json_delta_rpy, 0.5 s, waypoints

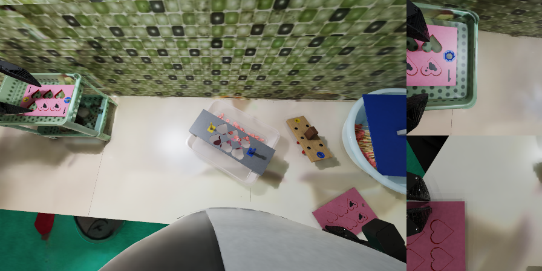R -6 -335 18, 18 11 -98, 51 -86 0, 8. L 337 572 233, 2 -36 -93, -100 -2 -2, 74. Camera 144 44 607, 26 8 -96, 6 -100 -6

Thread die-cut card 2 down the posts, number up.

{"right": {"position": {"x": -4.2, "y": -7.3, "z": 0.6}, "rotation": {"roll": -0.4, "pitch": 0.0, "yaw": 1.0}, "grip": 0.00}, "left": {"position": {"x": -0.1, "y": 0.0, "z": -0.1}, "grip": 0.80}}
